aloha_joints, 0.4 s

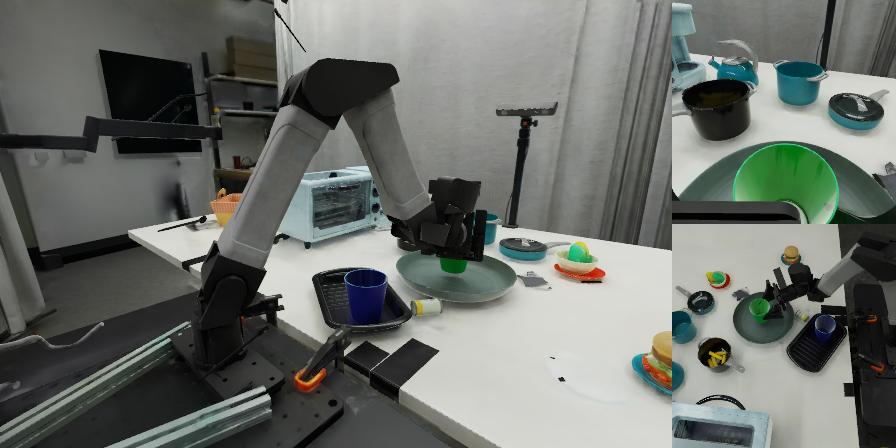R joints -21 120 55 46 -40 -12, 500 -83 74, 91 33 -25, 34 -94 0, 67. Camera -155 -383 327, 68 69 -26, 70 -71 -3
[-0.365, 2.100, 0.965, 0.806, -0.690, -0.211, 0.90]

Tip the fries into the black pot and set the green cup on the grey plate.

[-0.372, 2.139, 0.926, 0.877, -0.693, -0.224, 0.83]
